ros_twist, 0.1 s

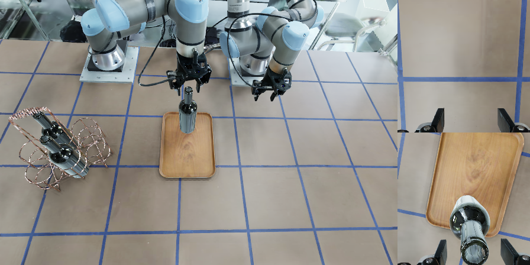R 369 22 242, 0 0 -100, 26 -97 0, 65. L 295 342 121, 0 0 -100, 1 -100 0, 64. Camera 872 11 825, -50 6 -86, 2 100 6

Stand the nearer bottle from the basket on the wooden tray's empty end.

right_twist: {linear: {x: 0.001, y: 0.000, z: 0.060}, angular: {x: 0.00, y: 0.00, z: 0.00}}
right_gripper: {position: 0.064}
left_twist: {linear: {x: 0.000, y: 0.000, z: 0.000}, angular: {x: 0.00, y: 0.00, z: 0.00}}
left_gripper: {position: 0.064}
